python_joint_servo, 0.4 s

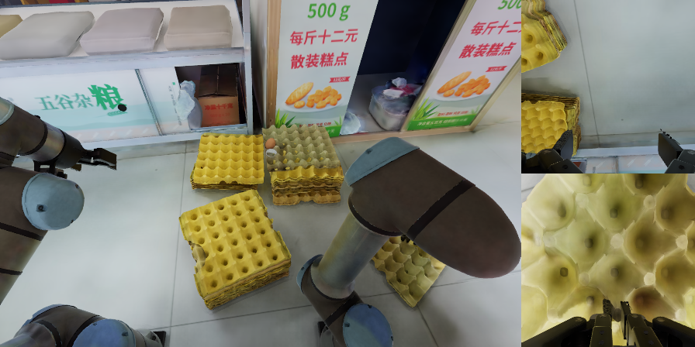R joints 29 -82 129 -138 -91 -47, 321 -613 46, 0 -1 -100, 22 97 -1, 12. L joints 72 -126 112 -104 -83 -15, 379 360 428, 47 -1 -88, 0 100 -1, 87. Camera -110 -49 920, 67 -3 -74, -5 -100 0
right.servo_j([0.509, -1.436, 2.258, -2.410, -1.583, -0.827])
right.gripper.move(0.012)
left.servo_j([1.263, -2.195, 1.947, -1.810, -1.447, -0.266])
left.gripper.move(0.087)

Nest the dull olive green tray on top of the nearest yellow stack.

right.servo_j([0.504, -1.500, 2.227, -2.315, -1.583, -0.832])
right.gripper.move(0.000)
